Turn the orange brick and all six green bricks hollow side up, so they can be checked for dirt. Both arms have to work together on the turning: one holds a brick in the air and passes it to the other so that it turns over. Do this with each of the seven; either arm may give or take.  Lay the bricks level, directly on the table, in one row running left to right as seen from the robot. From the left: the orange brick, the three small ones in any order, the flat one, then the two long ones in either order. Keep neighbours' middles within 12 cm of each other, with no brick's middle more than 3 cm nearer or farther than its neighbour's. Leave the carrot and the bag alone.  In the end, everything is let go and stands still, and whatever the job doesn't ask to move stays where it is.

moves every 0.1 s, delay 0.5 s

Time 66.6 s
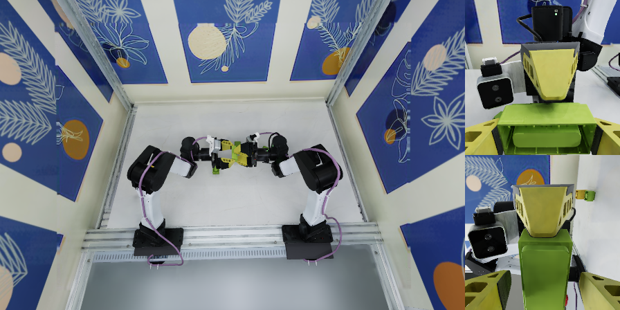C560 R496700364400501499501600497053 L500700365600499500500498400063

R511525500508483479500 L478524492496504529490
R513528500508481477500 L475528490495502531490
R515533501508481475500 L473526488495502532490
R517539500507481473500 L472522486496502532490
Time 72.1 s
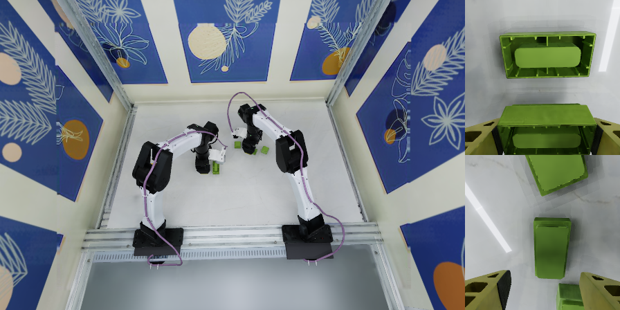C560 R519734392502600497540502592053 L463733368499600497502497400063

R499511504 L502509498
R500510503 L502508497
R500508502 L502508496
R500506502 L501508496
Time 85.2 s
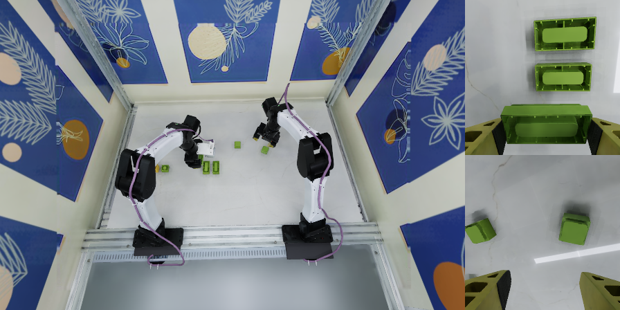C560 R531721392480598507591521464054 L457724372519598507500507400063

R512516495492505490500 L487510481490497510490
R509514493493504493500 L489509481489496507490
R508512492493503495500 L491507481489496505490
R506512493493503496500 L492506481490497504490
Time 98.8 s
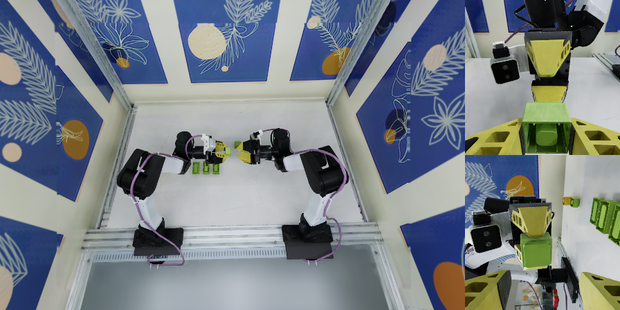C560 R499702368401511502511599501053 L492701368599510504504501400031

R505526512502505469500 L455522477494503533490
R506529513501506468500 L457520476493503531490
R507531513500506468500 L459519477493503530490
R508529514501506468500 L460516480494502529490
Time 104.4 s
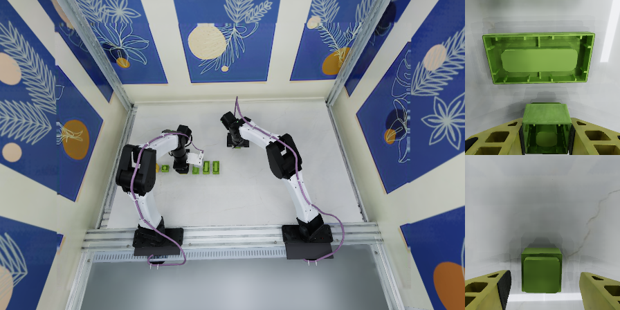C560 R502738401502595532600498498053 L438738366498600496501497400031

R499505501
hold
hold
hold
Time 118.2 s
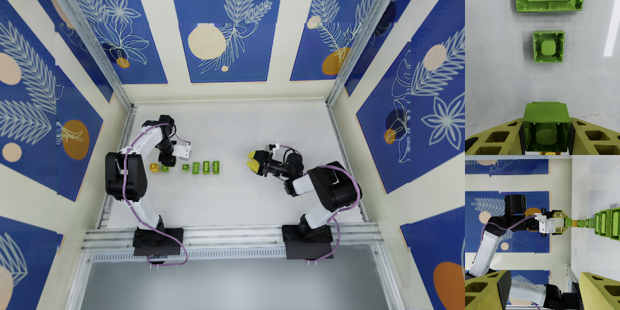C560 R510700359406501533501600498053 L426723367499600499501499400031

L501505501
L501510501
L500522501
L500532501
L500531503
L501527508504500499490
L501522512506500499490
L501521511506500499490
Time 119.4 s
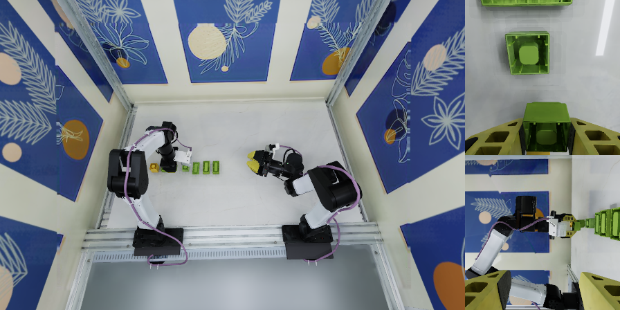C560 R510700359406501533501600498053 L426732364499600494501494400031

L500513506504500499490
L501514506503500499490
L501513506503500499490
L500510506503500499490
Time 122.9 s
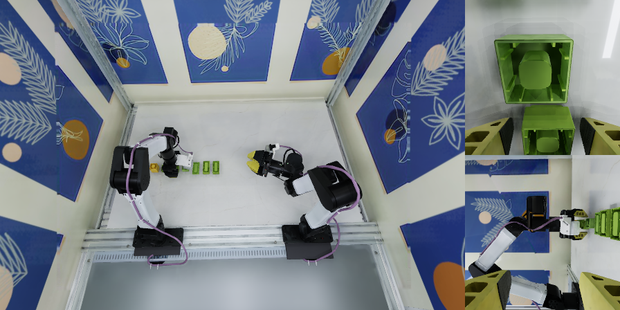C560 R510700359406501533501600498053 L425741366499600497501497400054

L498472480494500501500
L498478481494500501500
L499480484496501501500
L499480487
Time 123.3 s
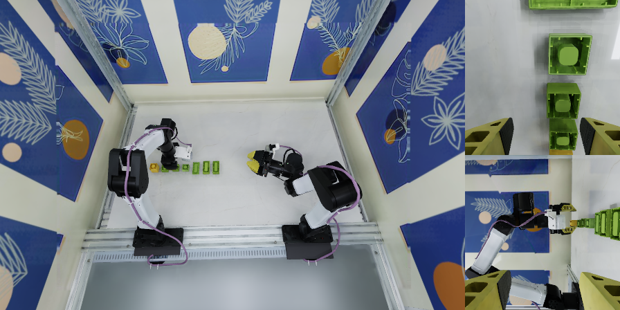C560 R510700359406501533501600498053 L426729372500600504501504400054

L499480489
L499480490
L499482491
L499489491
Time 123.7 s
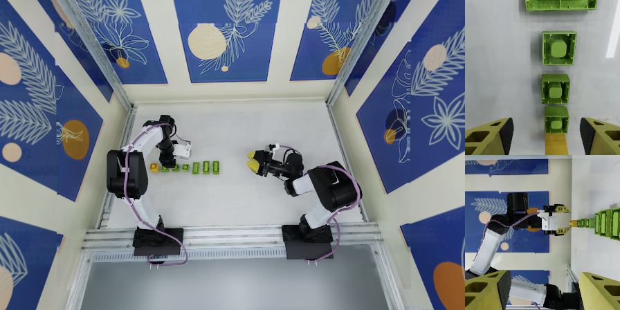C560 R510700359406501533501600498053 L426725370500600500501500400054

L499497491497500501500
L499501493497500501500
L500502496
L500502498
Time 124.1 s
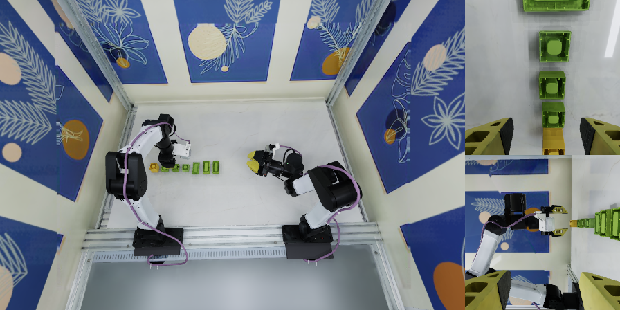C560 R510700359406501533501600498053 L426722369500600501501501400054

L499501500
hold
hold
hold
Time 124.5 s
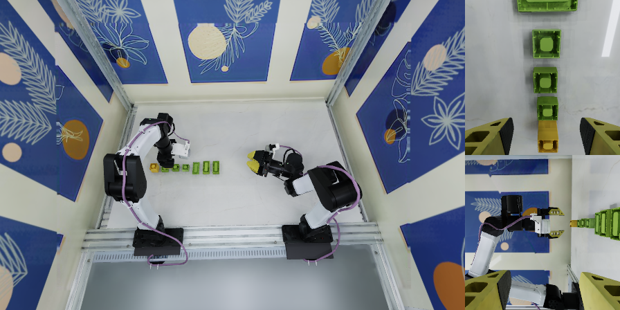C560 R510700359406501533501600498053 L426720367500600499502499400054

hold
hold
hold
hold
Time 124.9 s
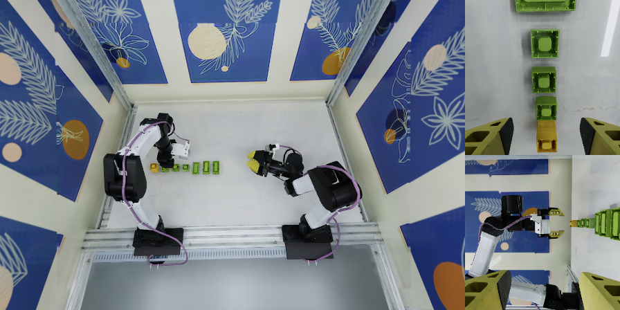C560 R510700359406501533501600498053 L426720367500600498502498400054

hold
hold
hold
hold
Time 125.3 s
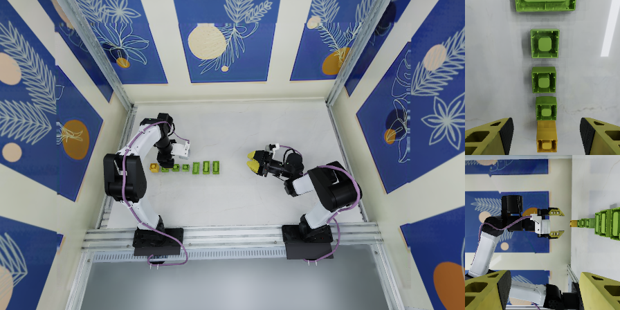C560 R510700359406501533501600498053 L426720367500600498502498400054

hold
hold
hold
hold
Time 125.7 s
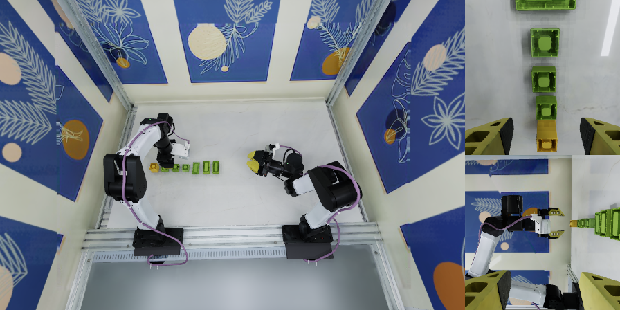C560 R510700359406501533501600498053 L425720367499600498502498400054

done
